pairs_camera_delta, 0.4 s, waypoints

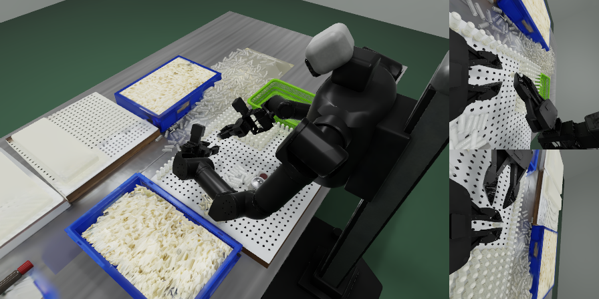R -23 -73 1428, -72 19 67, 41 -66 63, 14. L -54 -18 1399, 40 -21 89, 88 34 -32, 35. Camera 1075, 0 -69 -73

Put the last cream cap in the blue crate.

R: position x=+0 y=-2 z=+0 rotation rx=+0.1 ry=+0.0 rz=+0.1 grip=-10 | L: position x=+29 y=-20 z=+68 rotation rx=+0.1 ry=+0.1 rz=-0.2 grip=+1
